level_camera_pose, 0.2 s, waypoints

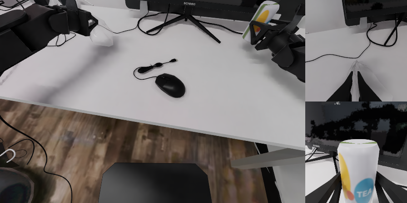R 372 268 467, -26 -3 97, 97 1 26, 53. L -207 285 495, 38 47 79, 90 0 -44, 7. Base. Camera 388, 1 87 50, 100 -1 0
R593567367474497597597501526053 L448571374538547579590500456007 B500500500

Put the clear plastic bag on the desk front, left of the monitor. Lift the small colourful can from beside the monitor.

R587565365465497594594500535042 L445571373539547579590500456000
